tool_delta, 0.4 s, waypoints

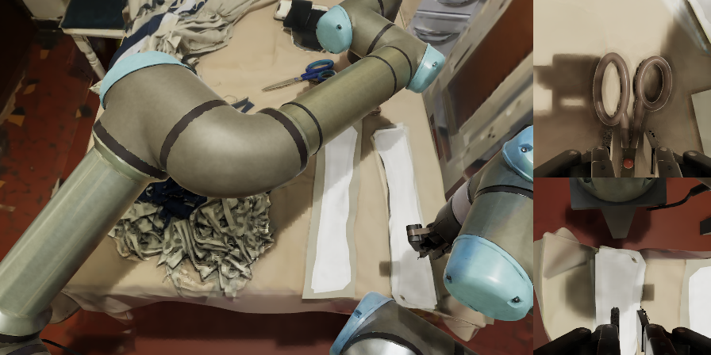R 292 624 196, 0 100 0, -100 0 3, 19. L 229 734 647, 0 100 0, -39 0 -92, 33. Camera 751, 1 88 47, 100 -2 0

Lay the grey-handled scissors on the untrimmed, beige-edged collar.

R500500500500500500501 L500500501500500500467
